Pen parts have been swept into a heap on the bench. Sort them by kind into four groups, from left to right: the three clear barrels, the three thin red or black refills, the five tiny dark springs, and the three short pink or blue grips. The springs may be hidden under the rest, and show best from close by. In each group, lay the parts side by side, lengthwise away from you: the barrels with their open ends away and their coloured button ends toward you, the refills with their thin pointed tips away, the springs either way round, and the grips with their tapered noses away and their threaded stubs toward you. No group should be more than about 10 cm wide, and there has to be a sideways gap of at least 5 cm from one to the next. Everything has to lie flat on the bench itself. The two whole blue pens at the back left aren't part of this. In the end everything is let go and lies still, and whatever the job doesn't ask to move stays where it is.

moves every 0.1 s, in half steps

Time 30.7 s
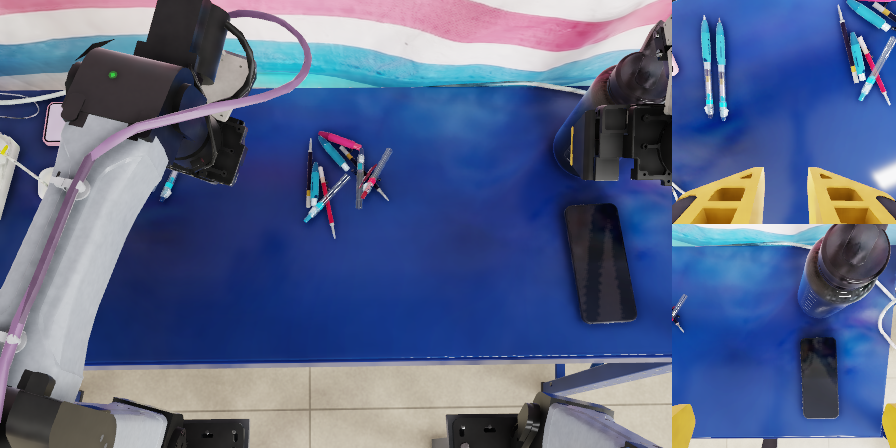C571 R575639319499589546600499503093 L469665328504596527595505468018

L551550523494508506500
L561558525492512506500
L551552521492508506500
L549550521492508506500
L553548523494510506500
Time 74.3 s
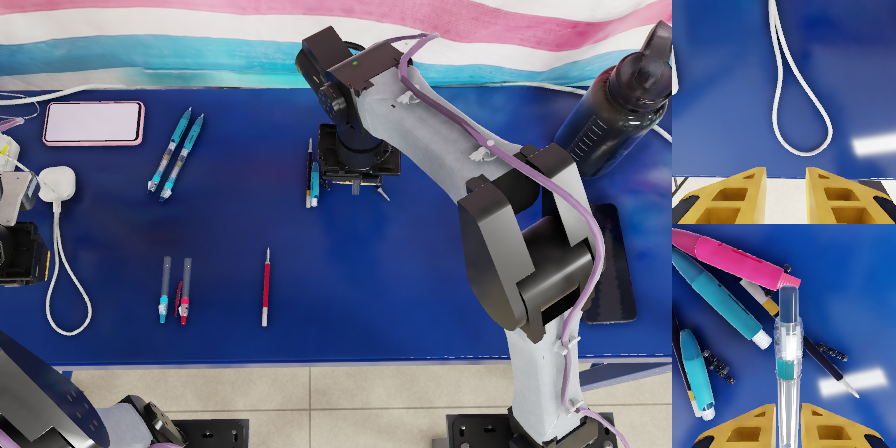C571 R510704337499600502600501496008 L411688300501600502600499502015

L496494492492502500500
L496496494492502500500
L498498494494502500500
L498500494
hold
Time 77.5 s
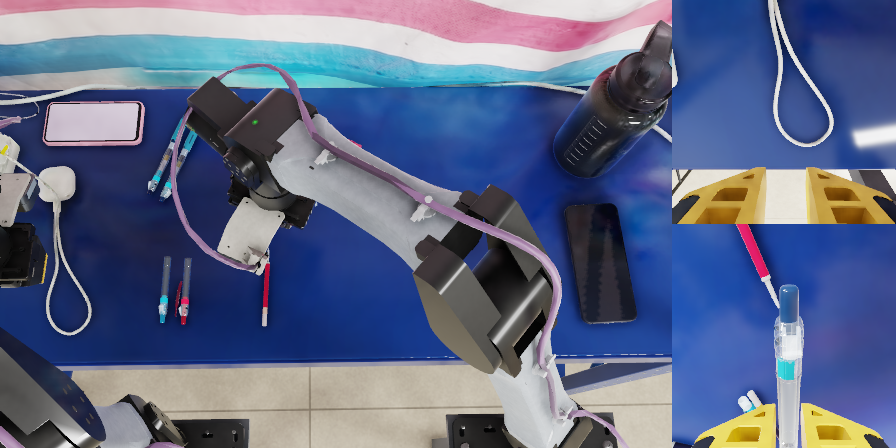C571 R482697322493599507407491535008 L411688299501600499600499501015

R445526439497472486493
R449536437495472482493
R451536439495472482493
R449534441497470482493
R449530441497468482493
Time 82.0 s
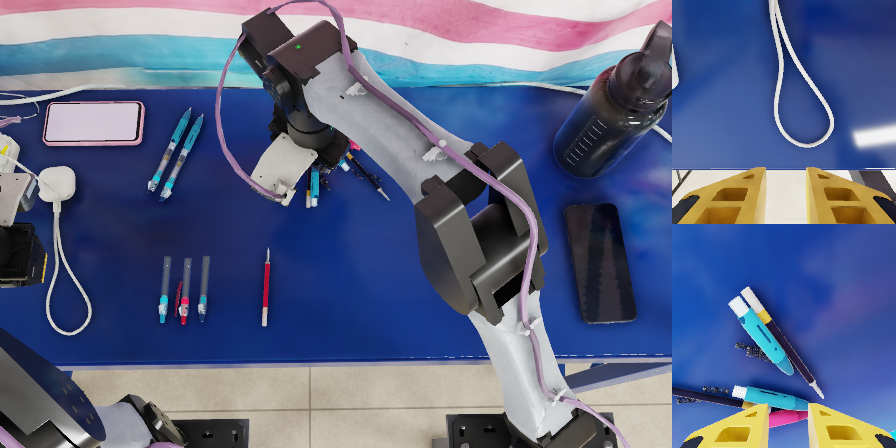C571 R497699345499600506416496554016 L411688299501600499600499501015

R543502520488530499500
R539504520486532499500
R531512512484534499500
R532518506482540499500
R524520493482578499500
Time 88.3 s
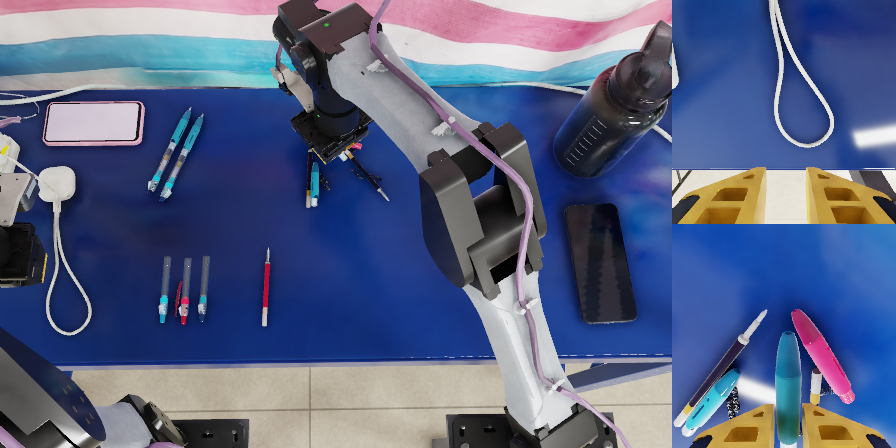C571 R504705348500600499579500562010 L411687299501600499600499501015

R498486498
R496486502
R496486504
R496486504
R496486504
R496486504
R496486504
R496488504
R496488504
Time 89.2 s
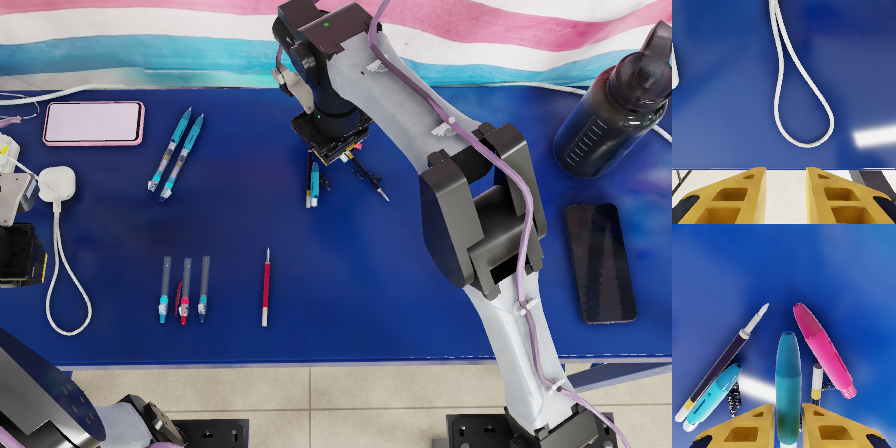C571 R504705348501600499578500562010 L411687299501600499600499501015

R498490504
R498492504
hold
hold
hold
hold
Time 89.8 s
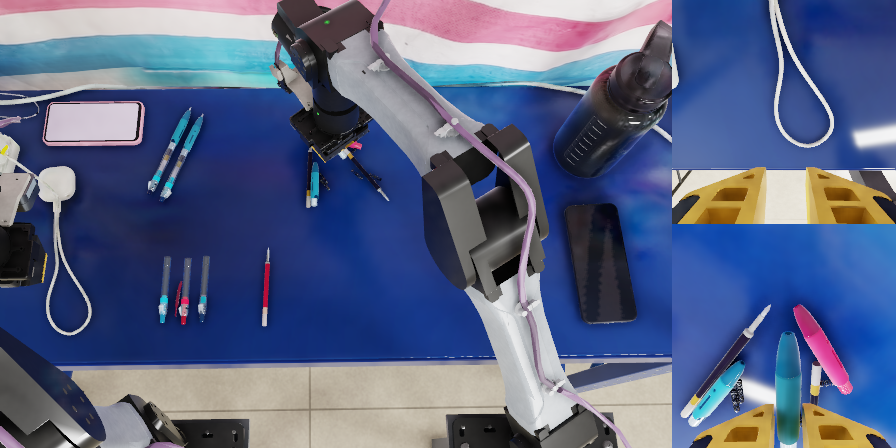C571 R503703348500600500578500562010 L411687299501600499600499501015

R513498491500508500491 L514502509500488500518
R525492483500514500491 L527504517500478500518
R546494466498520500491 L550506531500472500510
R560500461500524500491 L568510542500470500500
R568510458502526500491 L578514546500466500500
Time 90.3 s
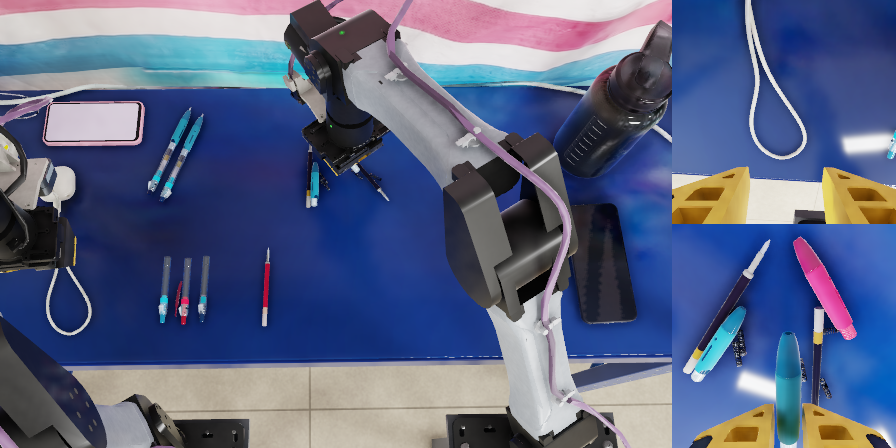C571 R509700341501600498581500559010 L418687305501600499599499510033

R553516479504522502491 L557514529500470500500
R553518483504522502491 L557518527498468498500
R555520481506522502491 L560520531498466498500
R568522466502524502491 L576524540496464498500
R553516477502522502491 L558524531496472498500
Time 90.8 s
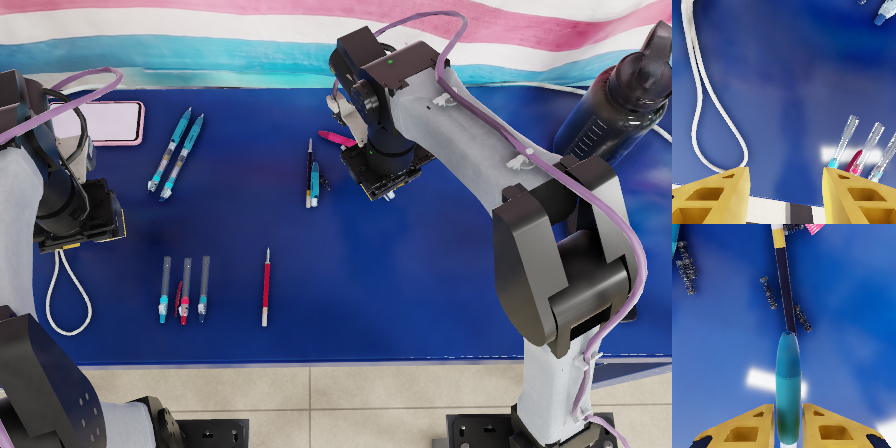C571 R521700332501600498586500550010 L431689312501600500597500524033

R551514481504522502491 L556522533498468498500
R555518475504522502491 L558516539500466500500
R570522458502524500491 L573516550500466500500
R556518471502522500491 L556512543502472500500
R553516475504522502491 L554510545502468500500
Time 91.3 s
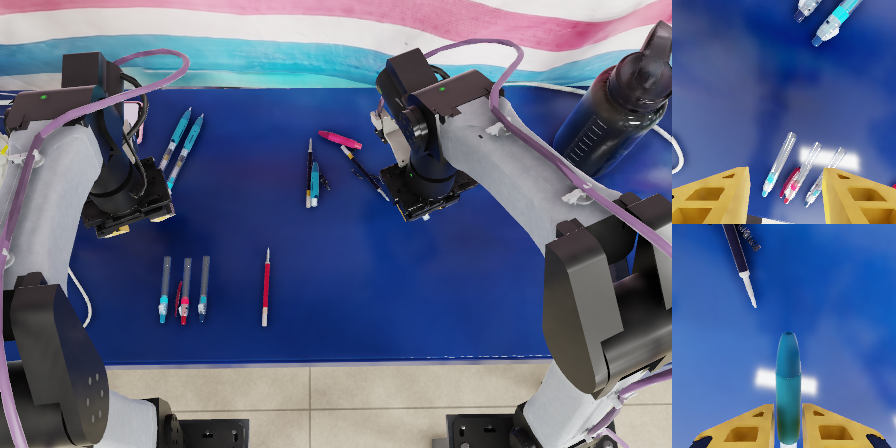C571 R531699325500600500591500542010 L443692318501600498593500538033

R556520473502522502491 L558510547502466500500
R570524458500524500491 L571512556502466498500
R554520469500520500491 L558512543502474498500
R552518469500520500491 L556512541502470498500
R558520467500520500491 L562512543500468498500
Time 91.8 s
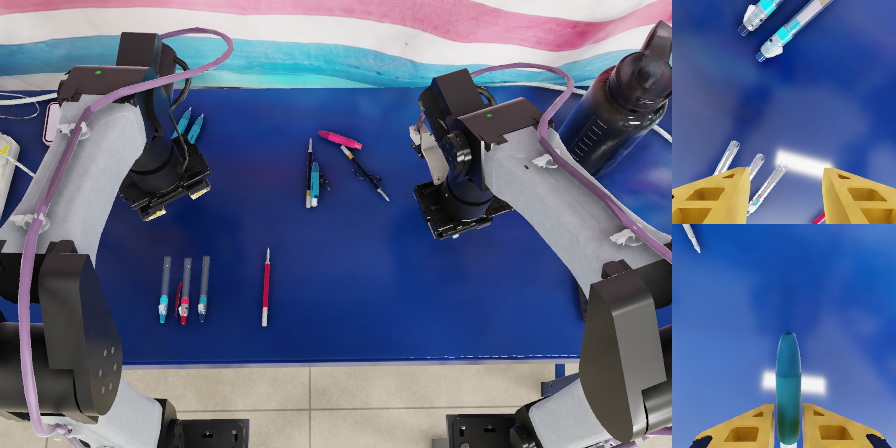C571 R542699318499600501594500533010 L454693326501600499586500551033

R573524454498524500491 L579514552500468498500
R556520465498520500491 L562514539500474498500
R552520467500516500491 L560514537500472498500
R554520463498516500491 L564514539498470498500
R567524450496518500491 L578516548498468498500
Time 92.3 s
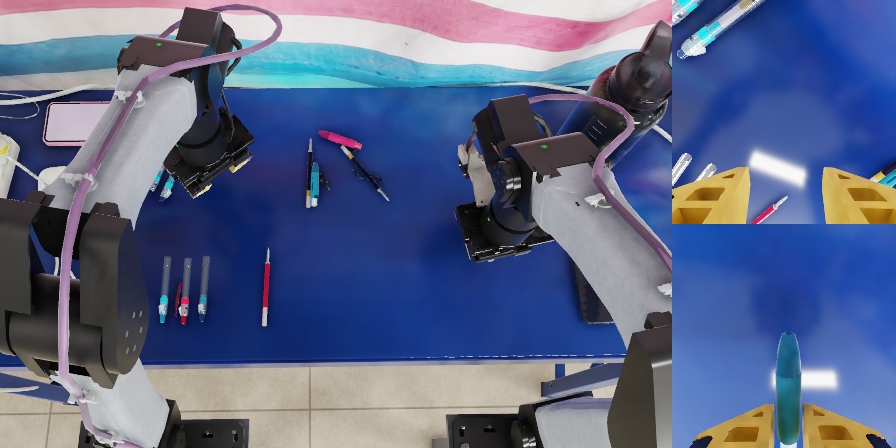C571 R553699311499600502598500521010 L466695335501600501578498563033

R552520461496514500491 L564516531496474500500
R542528466496512500491 L561518525494472500500
R538538466494514500491 L561516527494470500500
R542546460494516500491 L574518536494468500500
R533538474496514500491 L559520517492476500500
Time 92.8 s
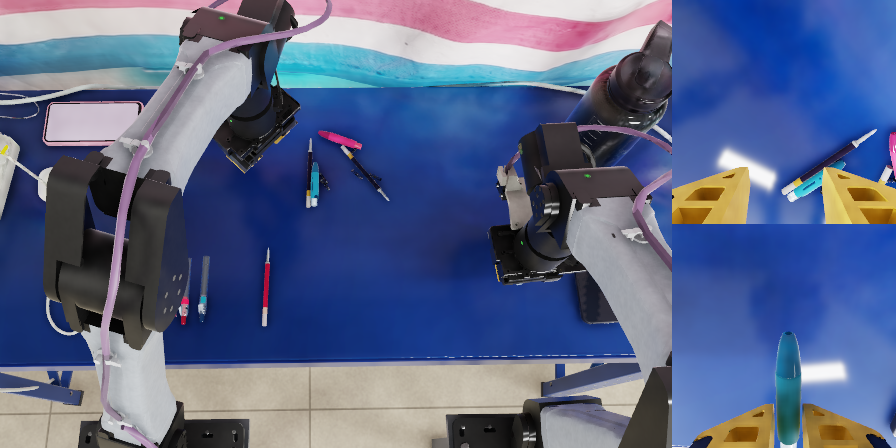C571 R562701304500600501599500511010 L480696345502600505568495573033

R523532485500512500491 L557520513488474501500
R517532491500512500491 L557522515488472501500
R519538489500516500491 L573522528488470501500
R515534489498514500491 L557524511488476501500
R510528493498512500491 L552524505486474503500
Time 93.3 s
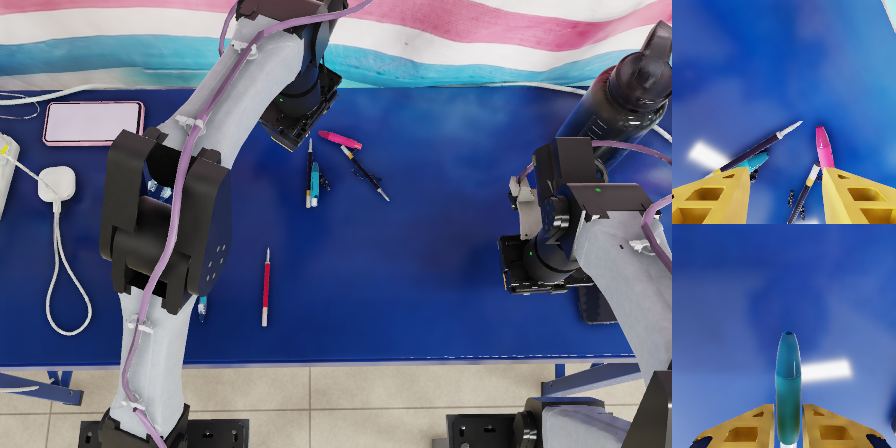C571 R564704302500600501600500507010 L492697354503600506557494582033

R506522496500510500491 L544524500486472503500
R506520496498508500491 L548522507486472503500
R506520494498508500491 L544526500486476503500
R506520494498508500491 L533532490484478503500
R504518494498508500491 L521538483484478503500
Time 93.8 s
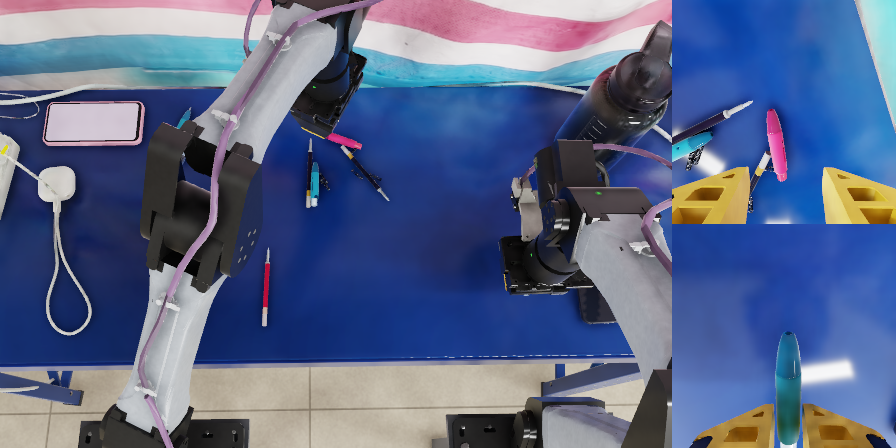C571 R565705302500600502600500504010 L501699359503600506545493589033

R502512496 L515540481484480505500
R500508500 L515540483486482503500
R500506500 L515536483488486503500
R500504498 L511536481488490503500
R500504496 L509536482490494503500
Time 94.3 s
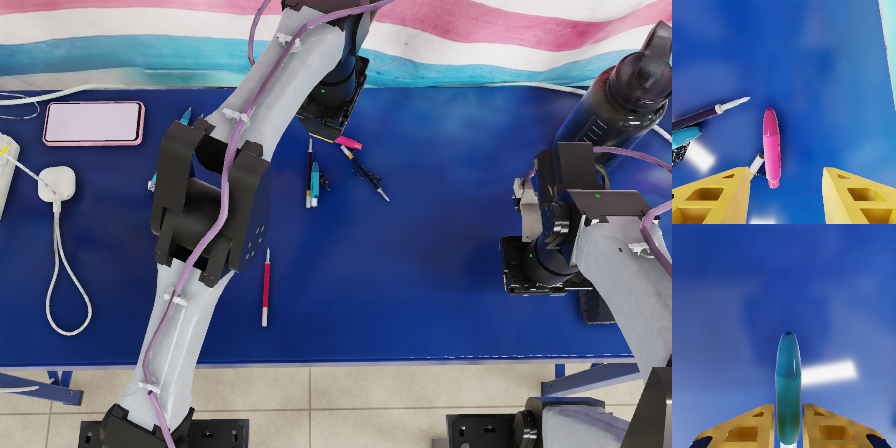C571 R565706302500600503600500502010 L502702359502600504537495593033

R500504496 L507540482490496503500
R500504496 L507538482490498503500
L507538482490498503500
L507538482490500503500
L507538484490500503500
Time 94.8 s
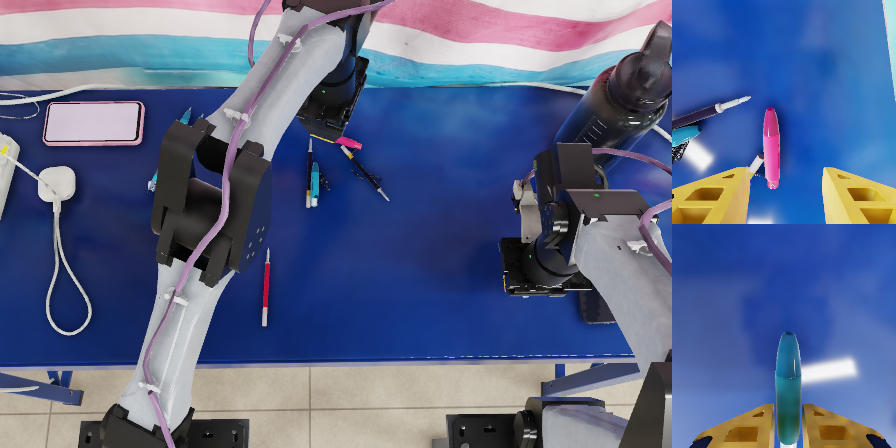C571 R565706302500600501600500502010 L502702359502600504536495593033

L507538484490500503500
L507538484490500503500
L505530484492500502500
L503518488
L500506494
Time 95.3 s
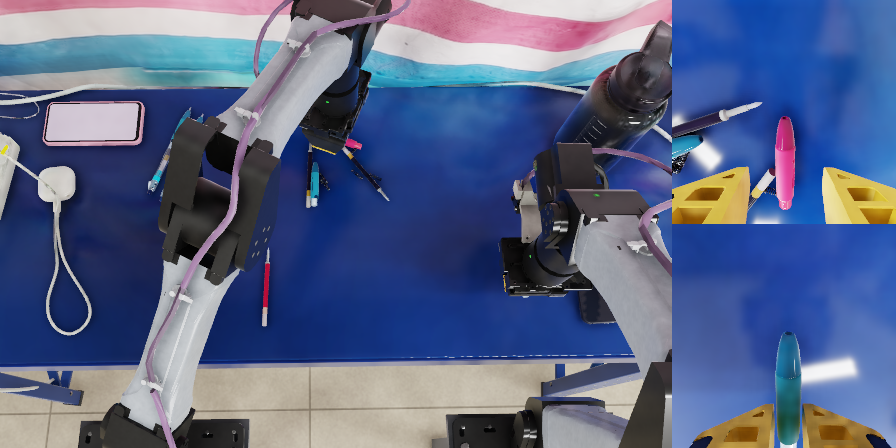C571 R565706302500600501600500502010 L503707357500600500536500593033

L502496502
L502494502
L502496502
L500496502
L500496502
L500496502
L500496502
L500496502
L500496502
L500496502
R500510496 L500506502
R500522492 L500514502
R500528492 L500522502
R500530498 L500530498
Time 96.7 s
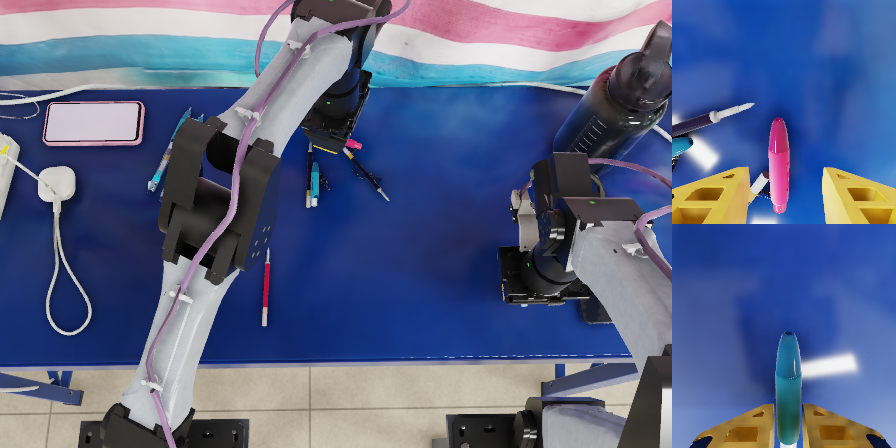C571 R565710299500600499600500502010 L503708358501600501536499593033

R500522506 L498532496
R500516508 L498530498
R499508510506500500514 L500528498
R499506510504500500508 L500528500
R500504508504498500506 L498526498
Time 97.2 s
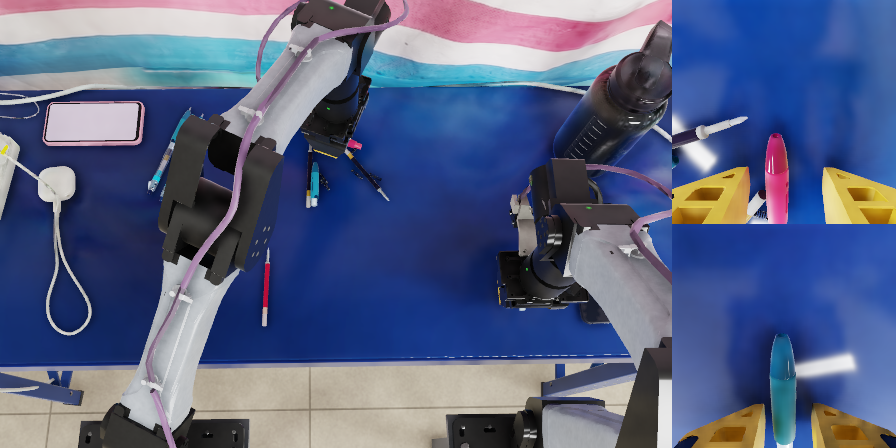C571 R566712299500600499600500502019 L503712358501600501536498593033

R496504508 L498524496
R498494508 L498522494496500500467
R498484506 L496520494496500500467
R498462508 L496520494496500500488
R497440510 L496520494496500502491
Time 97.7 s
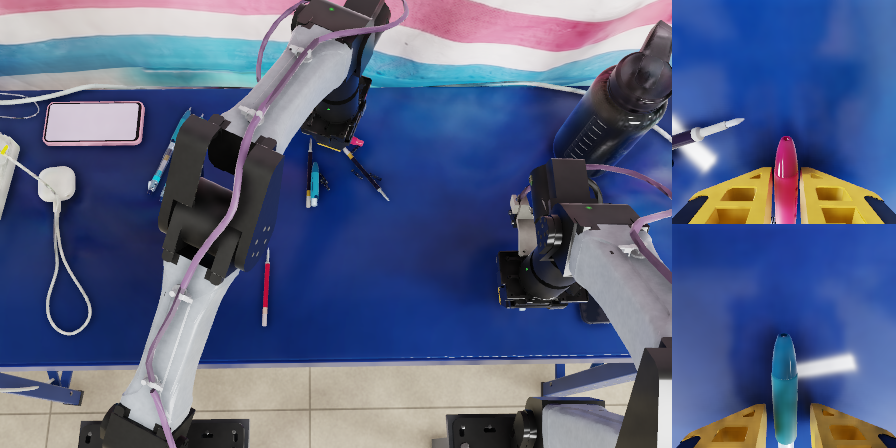C571 R566711299500600499600500502018 L503712358502600502536498593010

R501412510510498501500 L496506494496500502491
R506392508514498499500 L496494494496500502491
R506412496510498497500 L496492494
R515406489508500494500 L496464494
R523398483508500494500 L498438496
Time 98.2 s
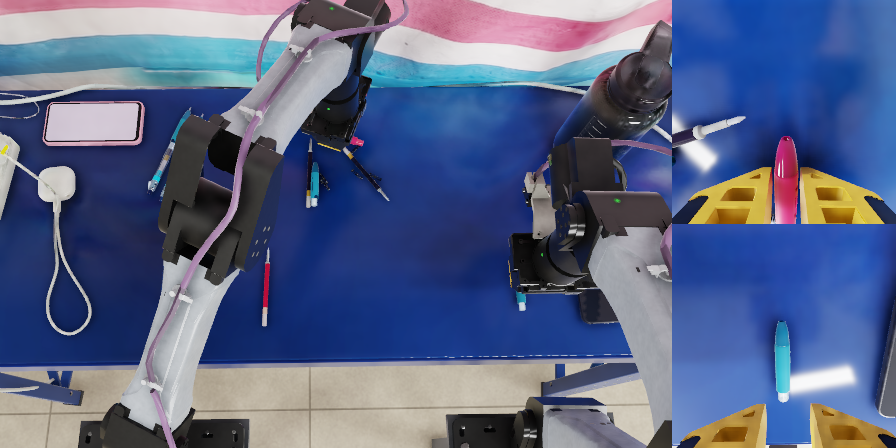C571 R566697302500600508600500501018 L504710358502600501536498593010

R531384490514498493500 L496440496
R532380492519498491500 L494458492
R527402485513496491500 L489486479492500504491
R527408481509496490500 L489490481492500504491
R529406482511496491500 L491490485494500504491
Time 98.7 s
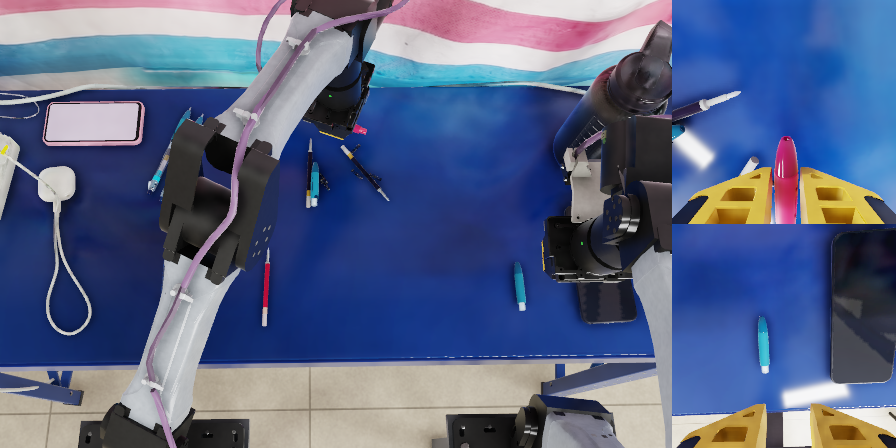C571 R572679303503598518600497500018 L504705359503600502536497593010

R527408485511498491500 L491490485494500504491
R527402485515496491500 L493490488
R525400485515496491500 L494490496
R523408483515496491500 L498490500
R521404483515496491500 L500490504
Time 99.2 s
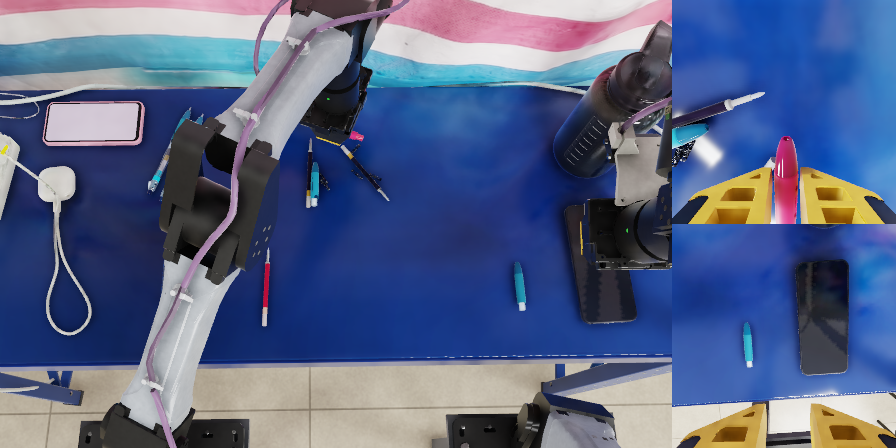C571 R577664304507596526600493500018 L503705357501600499536501593010

R521408481515496491500 L502492504
R521410483515496491500 L502494504
R513420485514496493500 L502494504
R507432484512496493500 L502496504
R503442486512496495500 L502496504
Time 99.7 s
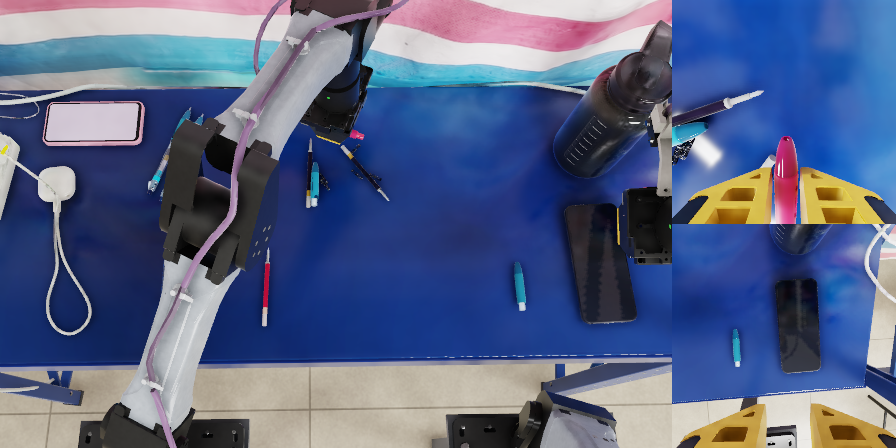C571 R581651303511593534599489499018 L503705357501600499536500593010

R503450488512498495500 L502496502
R503456490512498495500 L502496502
R501458490510498497500 L502496502
R501456490512498497500 L502496502
R500456492512498497500 L502496502
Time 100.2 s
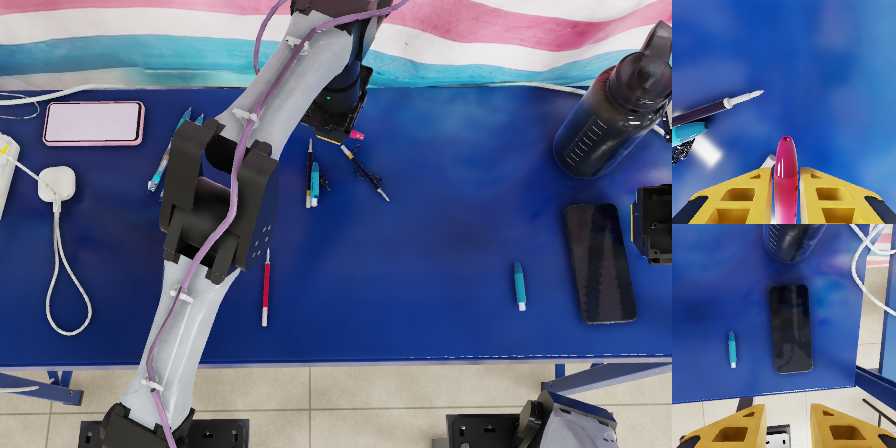C571 R582647303513592537599487498018 L503705357501600499536500593010

R498464492510498497500 L502496504
R496468492510498497500 L500496504
R498468492510498497500 L500496504
R498468492510498497500 L502498502
R498470494510498497500
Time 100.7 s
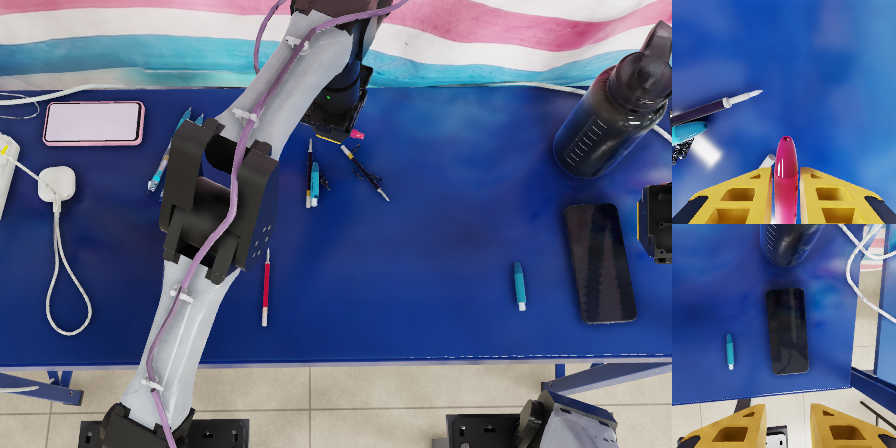C571 R583645303513591538599486498018 L503704357502600499536500593010

R496472494510498499500
R496474492510498499500
R496474492510498499500
R494474494510498499500
R494476494508498498500
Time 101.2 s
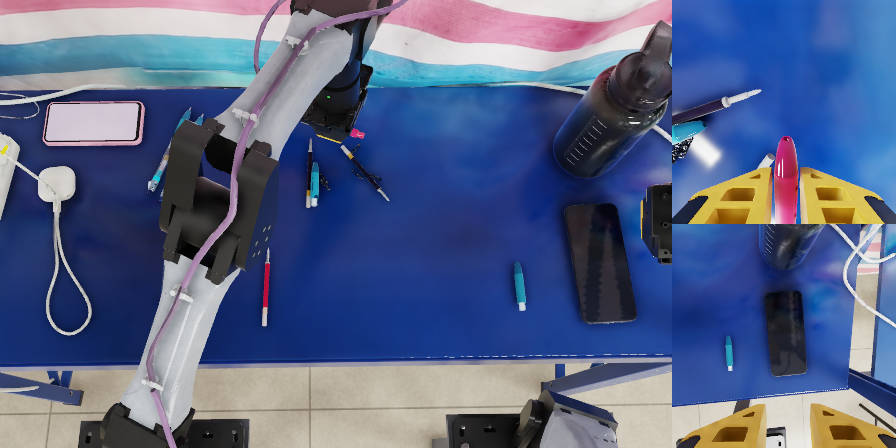C571 R583643302514590540599486498018 L503704357502600499536500593010

R494484494506498498500
R496494496
hold
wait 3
L509500490500512500491
L517498481502526500491
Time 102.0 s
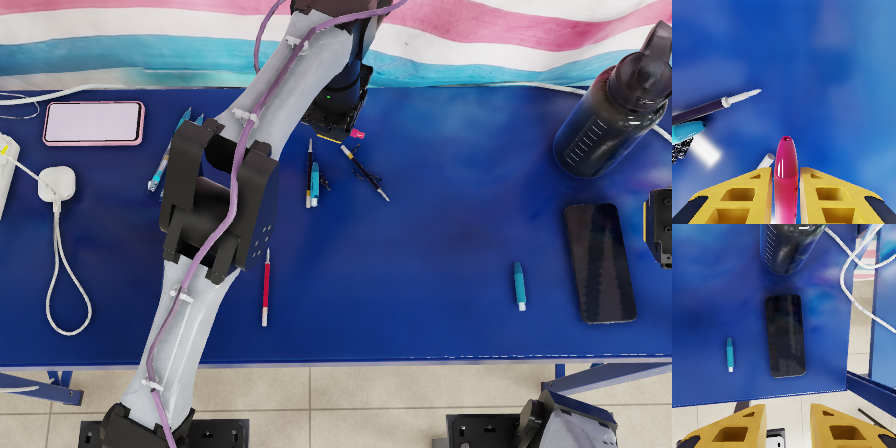C571 R582641302514589543599485498018 L503704357502600500537500593010

L536500460502538500491
L553498439500544500491
L557498437502542500491
L561498437502542500491
L557502437502542500491
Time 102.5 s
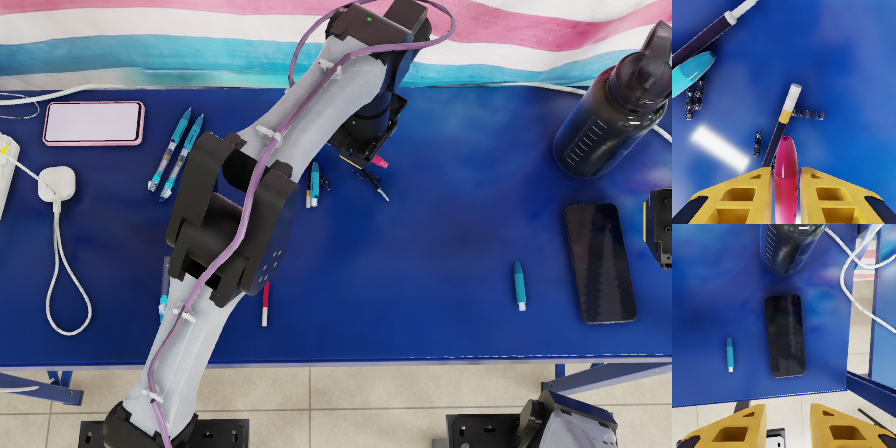C571 R582641301514589543599485498018 L513704346501600499557500582010

L549502445502538500491
L549504439502540500491
L553502437502540500491
L547502440502538500491
L551502439502540500491
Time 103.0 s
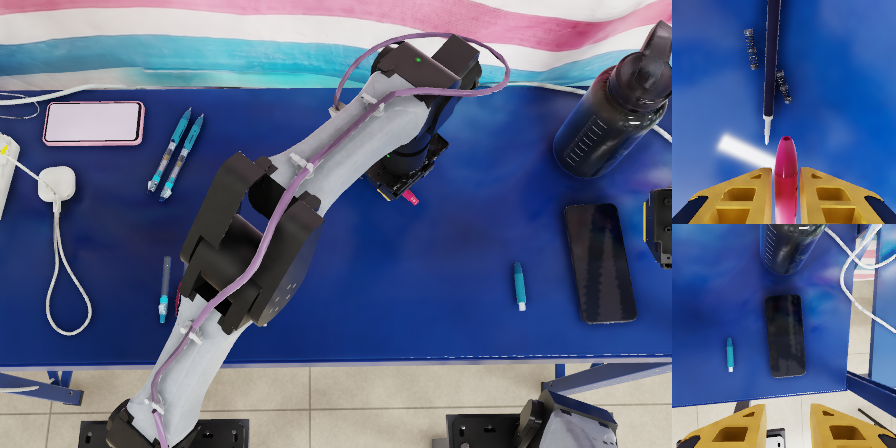C571 R582641301514589543599485498018 L524704335502600499575499567010

L552504435502540500491
L545504440502538502491
L547504436502538502491
L550504435502540502491
L543504440502536502491
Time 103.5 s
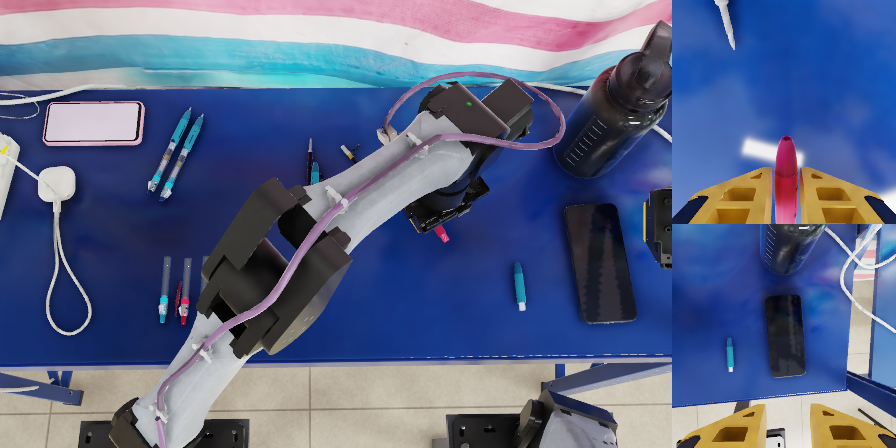C571 R582641302514589543599485498018 L536704323502600499588499548010

L545504436502538502491
L545504436502540502491
L541504442502538502491
L547504440502542502491
L551504439502546502491
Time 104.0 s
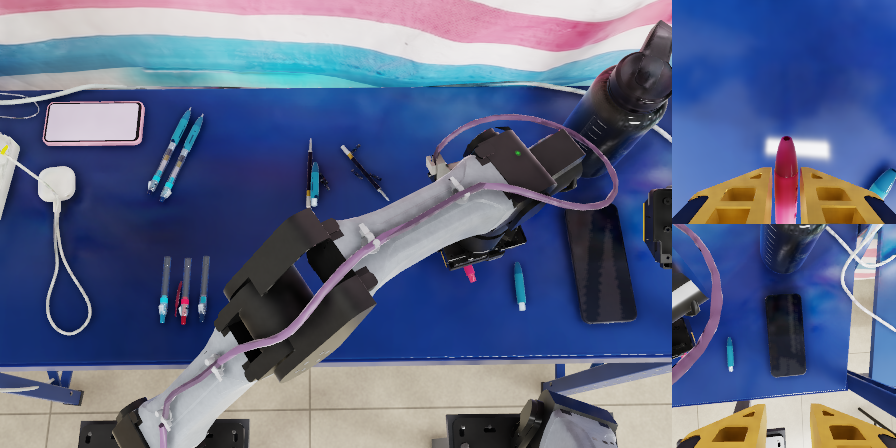C571 R582642302514590542599485498018 L546703311503600500597497526010

L541504454502536502491
L524516461500538506491
L508528470497540512491
L497546480497532514491
L491562487497522514491
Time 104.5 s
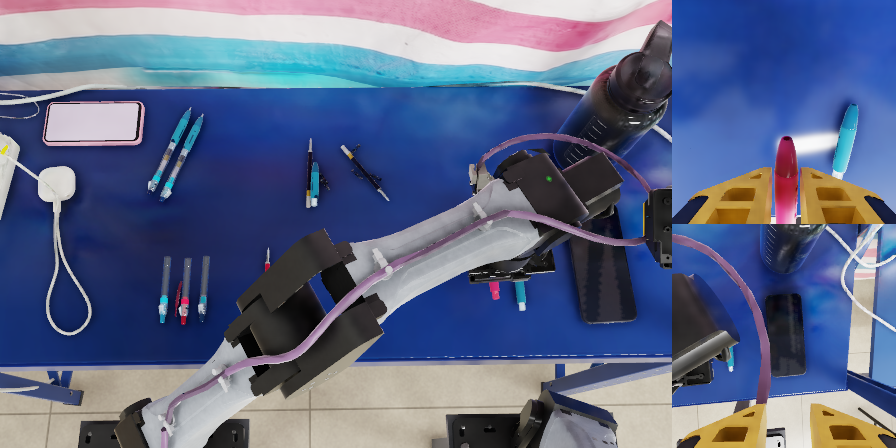C571 R582642302514590542599485498018 L553700305506600501600493506010

L487572487495514514491
L485576489495510514491
L487576489497506512491
L488574491497506512491
L488568491497506510491
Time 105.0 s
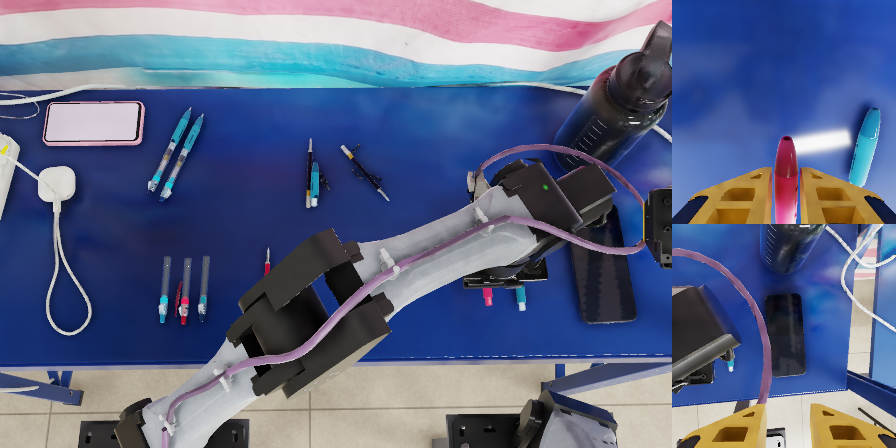C571 R582642302514590542599485498018 L552705304505600500600495504010

L490564491497506510491
L488560491497506510491
L488556491497506510491
L488554491497504510514
L488552491497504510507
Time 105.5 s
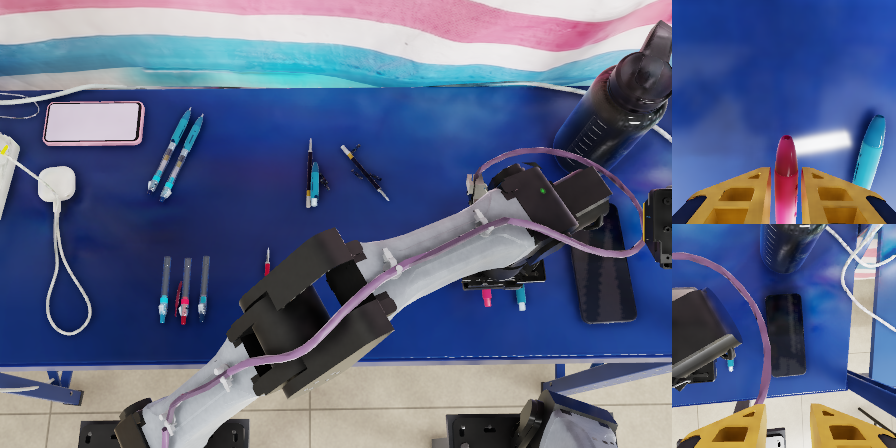C571 R582642302514590542599485498018 L552706305505600501600495503015

L488550491497504510505
L486550491497504512500
L488534491497504510500
L492510494500504508500
L488470507502516504508
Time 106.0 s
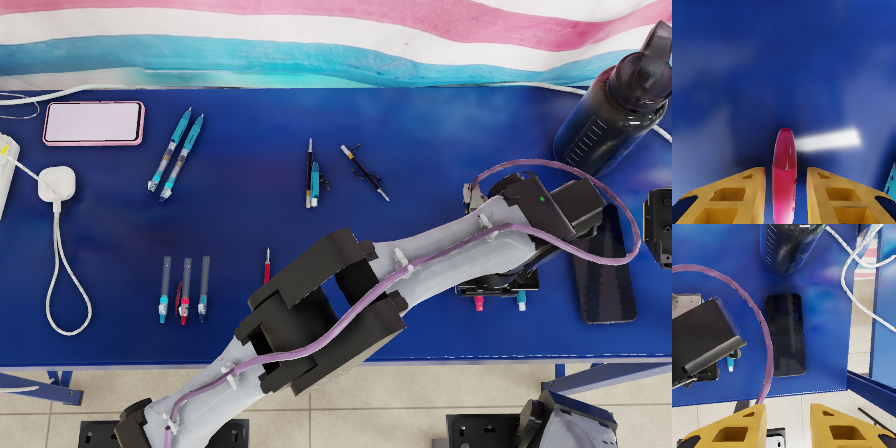C571 R582642302514590542599485498018 L551712303502600499600498501018

L481442519502530502508
L464432540502540502505
L449428557504544502500
L443432561504538502500
L436438565504540500500
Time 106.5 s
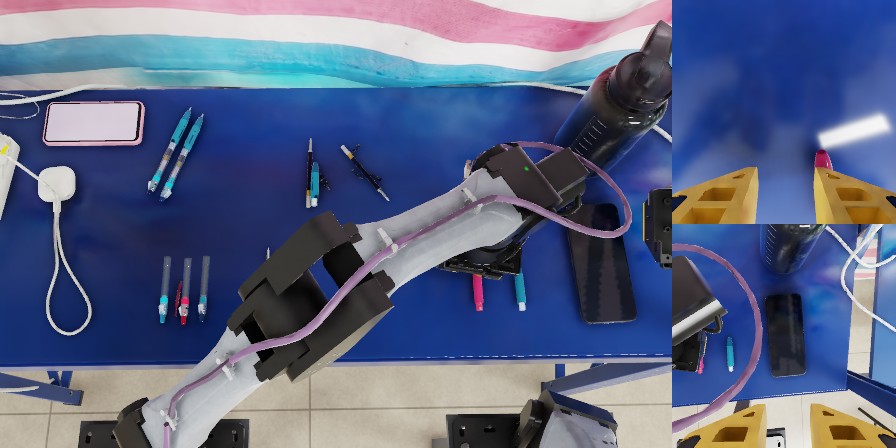C571 R582642302514590542599485498018 L545709310499600497598501480024

L438438567506546496500
L449438555506542494500
L443444559506544496500
L439452559504546498500
L443458547504542500500
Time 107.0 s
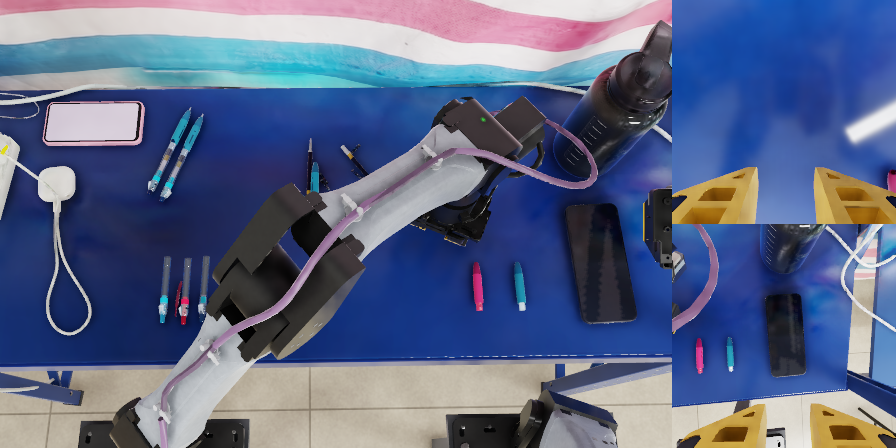C571 R582642302514590542599485498018 L536706322500600498590499457024

L439458553504544500500
L437458557504546500500
L445458549504542500500
L441458557504542500500
L441458563506546498500
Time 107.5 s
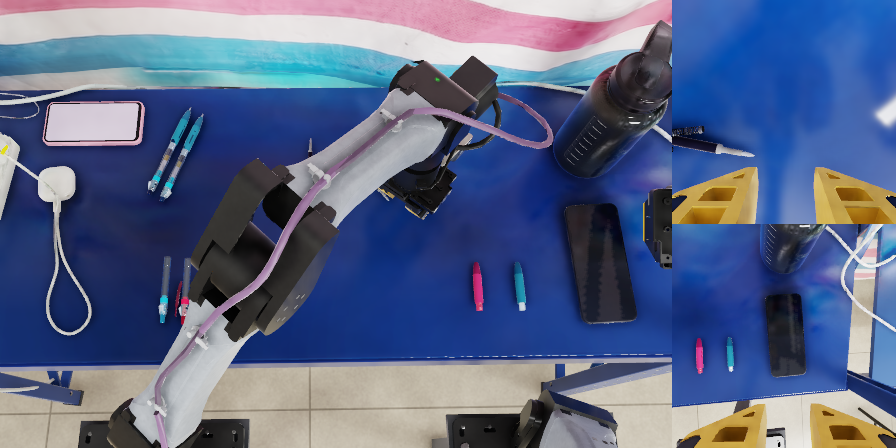C571 R582642302514590542599485498018 L526706332500600497577499437024

L451460555506542498500
L443468559504544500500
L443472557502546502500
L451478549502540502500
L450488543500544504500
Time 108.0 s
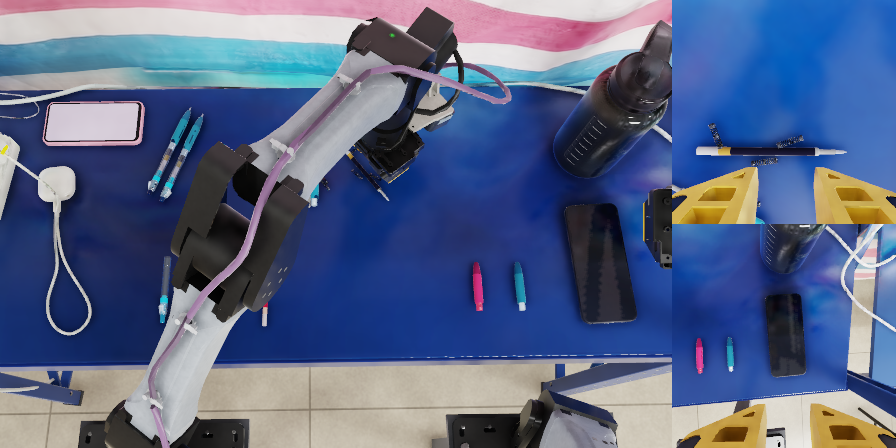C571 R582642302514590542599485498018 L517702344502600501560500420024

L452492533498546506500
L465490526498540506500
L471488520498540504500
L473488515498544504500
L478488507498580504500
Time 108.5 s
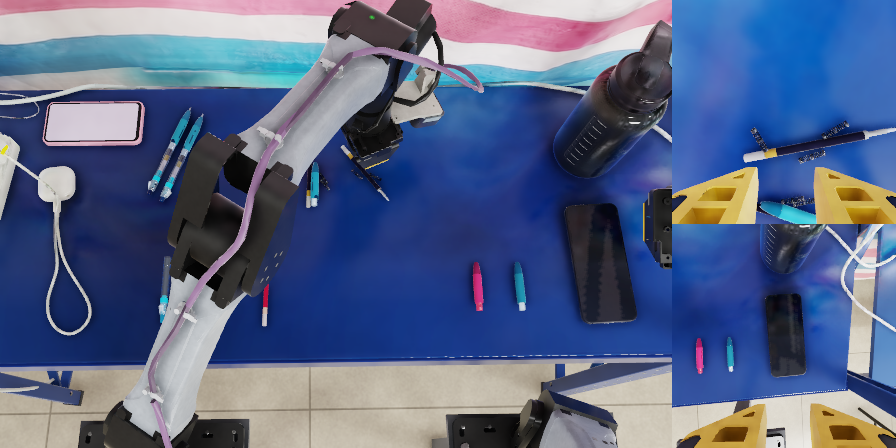C571 R582642302514590542599485498018 L513702349501600501536500407024

L482490503500614506500
L486490501500642506500
L488490499500656506500
L488490499500664504500
L488490499500668504500
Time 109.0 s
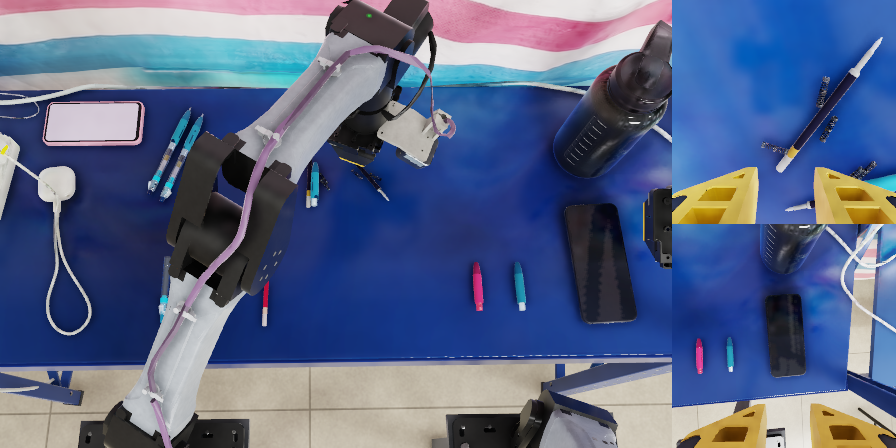C571 R583642302514590542599485498018 L512702350500600501454501411024

L488498497498622504500
L486506497498576504500
L486512497498538504500
L486516497498518502500
L488518499498508502500
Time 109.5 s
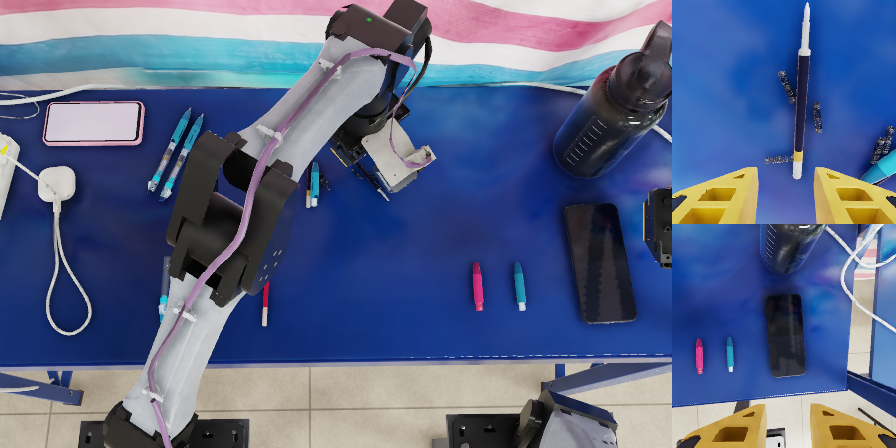C571 R583642302514590542599485498018 L512705349499600500422500438024

L490516501
L490512503
L490510501
L488504501
L490500501
